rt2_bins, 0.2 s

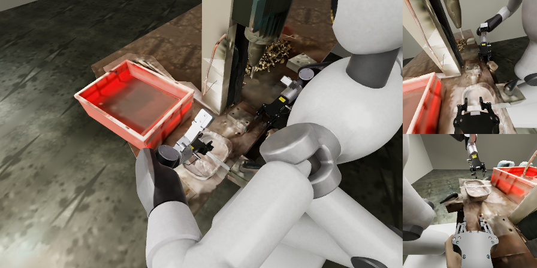R 227 -74 76, 10 93 -35, 100 -10 2, 40. L 299 189 125, 17 -81 -56, -98 -8 -18, 38. Camera -19 520 788, 42 -42 -81, -70 -71 0

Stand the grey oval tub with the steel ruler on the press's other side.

0 128 170 128 111 117 149 115 106 139 119 128 122 126 113
